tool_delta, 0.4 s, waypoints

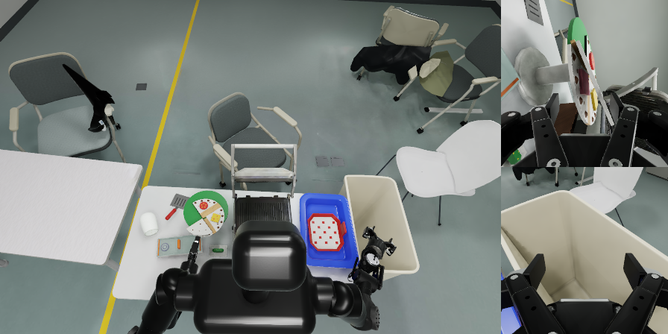R 668 1273 464, 59 44 68, 75 1 -66, 87. L -216 1262 415, 14 18 97, 21 -97 15, 62. Camera 1423, 2 84 55, 100 -2 0

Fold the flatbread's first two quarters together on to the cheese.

R500500500500500500501 L500503515500500500501
